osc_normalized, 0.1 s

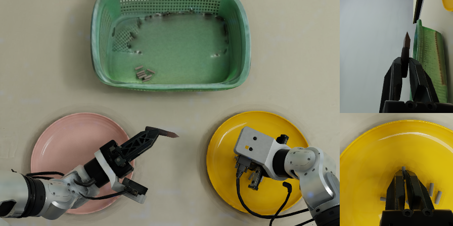R 288 -134 17, 18 58 -79, 96 -29 0, 4. L 294 34 107, 65 -76 9, 11 -3 -99, 11. Camera 81 -18 927, 30 3 -95, 11 -99 0

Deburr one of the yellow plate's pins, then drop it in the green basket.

[0.005, 0.004, 0.021, 0.003, -0.005, 0.000, 1.00, 0.000, 0.000, 0.000, 0.000, 0.000, 0.000, 1.00]
